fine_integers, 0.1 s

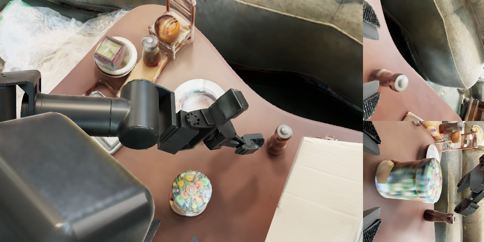R 194 -52 55, 94 8 -34, 9 -100 0, 82. L 480 -97 133, 62 -47 -62, -60 -80 1, 67. Camera 86 -119 1135, 30 16 -94, 48 -88 0
19376,-5236,5526,-25315,-1130,-17773,8226,47989,-9662,13290,24722,-8072,11830,6657

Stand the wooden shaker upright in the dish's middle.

19402,-5252,5511,-25320,-1132,-17773,8240,47257,-11049,12585,24530,-8339,11928,6638
